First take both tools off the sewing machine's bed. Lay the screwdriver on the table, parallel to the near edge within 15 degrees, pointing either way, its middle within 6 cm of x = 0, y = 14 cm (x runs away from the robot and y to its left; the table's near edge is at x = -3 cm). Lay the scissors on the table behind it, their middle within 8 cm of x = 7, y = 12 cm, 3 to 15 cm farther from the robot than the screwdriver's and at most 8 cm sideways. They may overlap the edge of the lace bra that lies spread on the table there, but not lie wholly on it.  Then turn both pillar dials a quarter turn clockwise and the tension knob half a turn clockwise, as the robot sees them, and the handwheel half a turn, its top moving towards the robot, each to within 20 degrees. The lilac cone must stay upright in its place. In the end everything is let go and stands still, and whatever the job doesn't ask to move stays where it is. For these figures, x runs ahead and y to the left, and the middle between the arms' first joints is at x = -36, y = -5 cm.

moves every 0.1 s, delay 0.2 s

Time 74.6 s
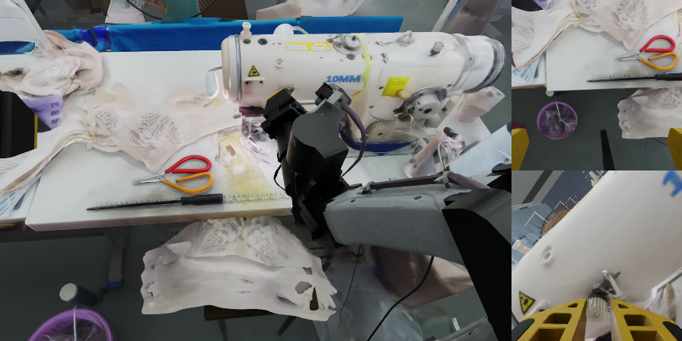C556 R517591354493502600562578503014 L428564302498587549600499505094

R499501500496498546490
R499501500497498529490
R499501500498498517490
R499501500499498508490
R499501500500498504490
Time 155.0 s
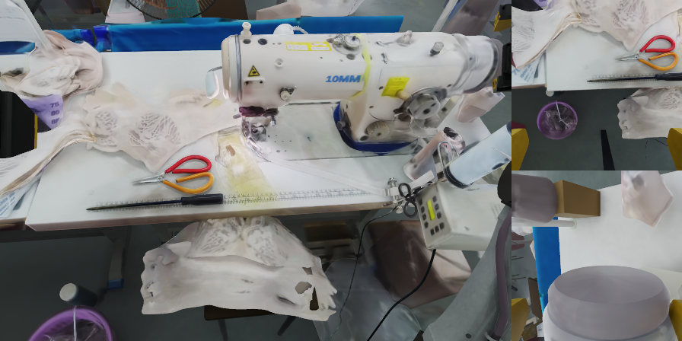C556 R623583377522574563506564423094 L428564302498587549600499505094

R505517506497502498500
R503514505497501498500
R502509503
R501508503
R500507502
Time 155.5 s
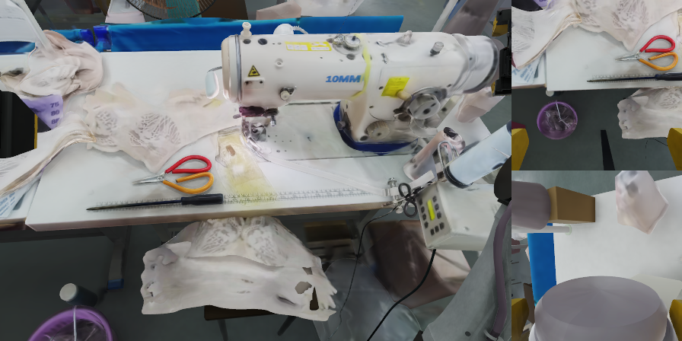C556 R625587378524575561505562422094 L428564302498587549600499505094

R499505502
R499504501
R499504501
R499502501
hold
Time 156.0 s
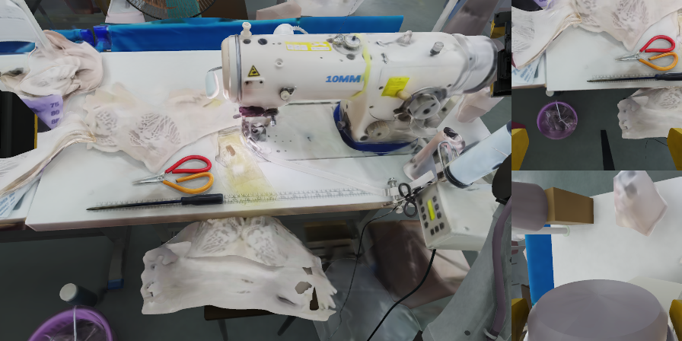C556 R625588378525576560506561421094 L428564302498587549600499505094

hold
R499500500500500500481
R499500500500500500481
R499500500500500500482
hold
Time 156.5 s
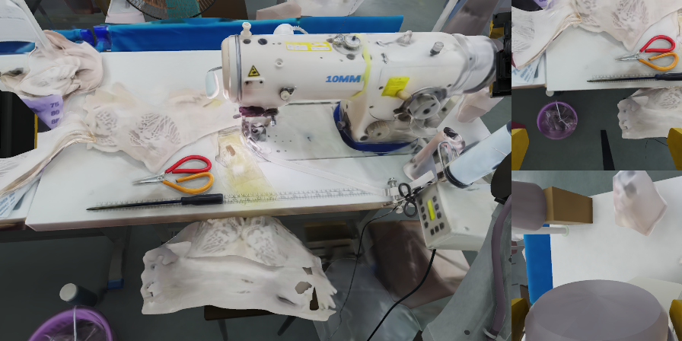C556 R625588378525576560506561421094 L428564302498587549600499505094

hold
R498501500506500501490
R497501499512500502490
R497503497519500503490
R497504497524498504490
R497504497523497505490
R496504498519497505490
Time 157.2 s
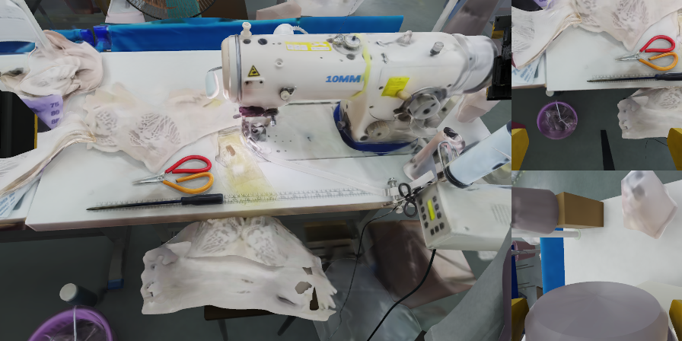C556 R625588378527566570505572431094 L428564302498587549600499505094

R497503499511497504490
R497502500505497504490
R497502500503497503490
R497502500502497503490
R497502500502497503490
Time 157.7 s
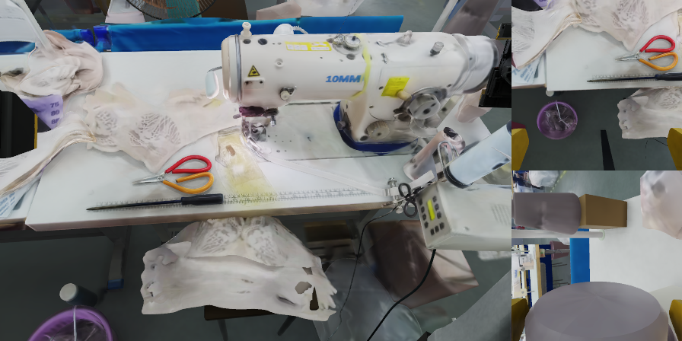C556 R625589377527552581504583445094 L428564302498587549600499505094

R497501500502497503490
R497501500502497503490
R497502500502497503490
R497501500502497503490
R497502500502497503490
R497502500502497503490
R497501500502497503490
R497502500502497503490
R495498493502497503514
R493494487502497503500
R495490486492497502500
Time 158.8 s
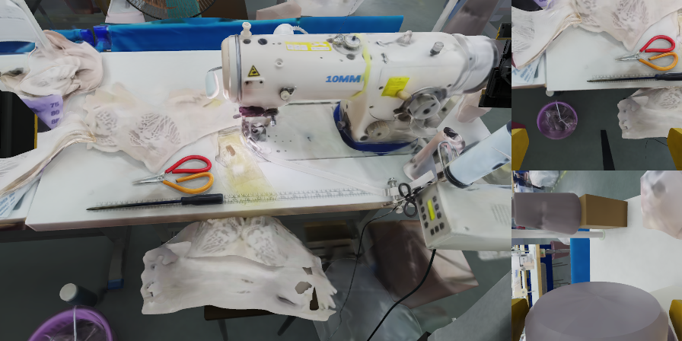C556 R625589377527552581504584445094 L428564302498587549600499505094

R496485485481498501500
R500480490476498499500
R509483501476499494500
R514491503484501493500
R517495501493502492500
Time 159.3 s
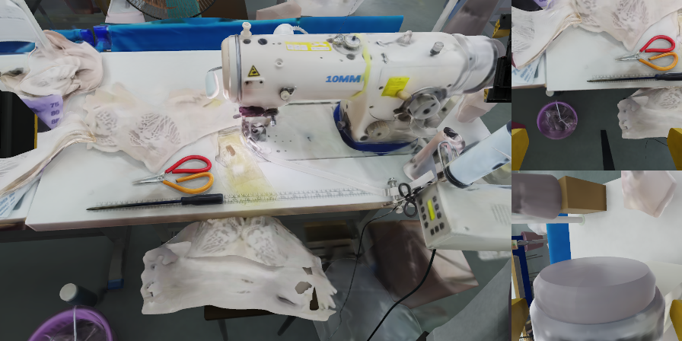C556 R620584374518573566503567425094 L428564302498587549600499505094

R515498499498503494500
R512500497498503496500
R511504498498503498500
R511507499498503498500
R510508500498503499500
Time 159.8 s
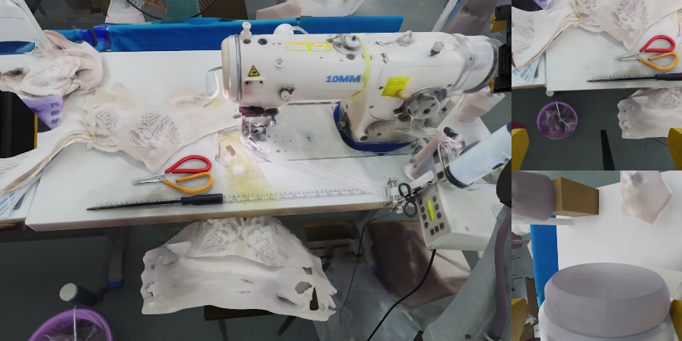C556 R622584377522575562507563422094 L428564302498587549600499505094

R510508501499503499500
R509506502
R508506502
R507505502
R506504501
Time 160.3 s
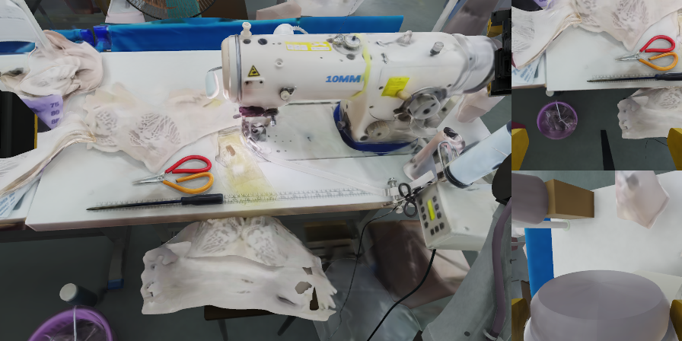C556 R623587378523576561506561421094 L428564302498587549600499505094

R506503501
R505502501
R505502501
R505502501
R504501500
R504501500
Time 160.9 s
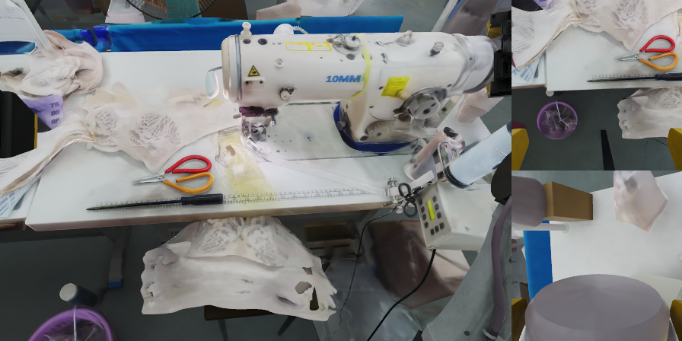C556 R623588378524576560506561421094 L428564302498587549600499505094

R504501500
R504501500
R504501500
R504501500
R504501500
R504501500
R504501500
R504501500
R504501500500501500481
R504501500500501500481
R504500500500501500482
R504501500
R504501500
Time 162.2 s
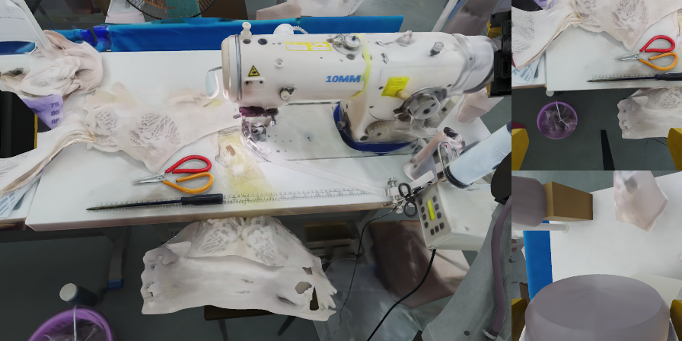C556 R623588378524576560506561421094 L428564302498587549600499505094

R503501500505501500490
R501501499509501501490
R501503498515500502490
R501504498518500503490
R501504498516500503490
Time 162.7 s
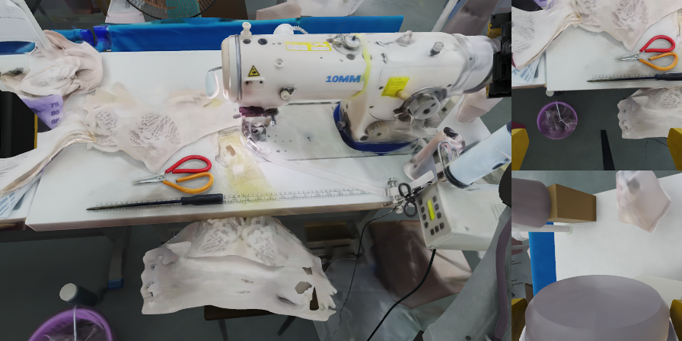C556 R623588378525571566506567426094 L428564302498587549600499505094

R501504498514500503490
R501503499509500502490
R501503499504500502490
R502502500
R502502500
